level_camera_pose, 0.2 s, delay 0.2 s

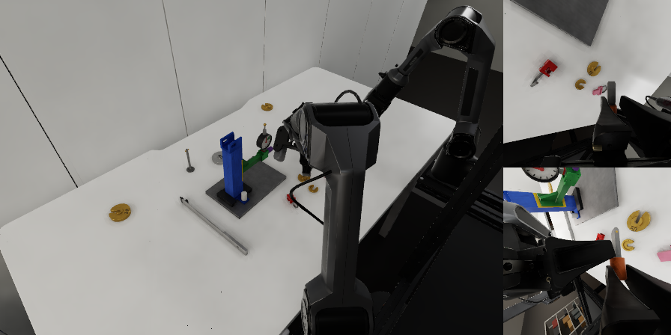R 217 588 634, -61 59 -53, 53 80 29, 19. L 177 585 635, 30 88 36, 24 -43 87, 27. Camera 686, 0 69 72, 100 0 0
R554647408439559447553580529019 L544646409530588536524457587027

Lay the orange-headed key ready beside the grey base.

R554647409439559447553580528000 L545649411529588537524456587026
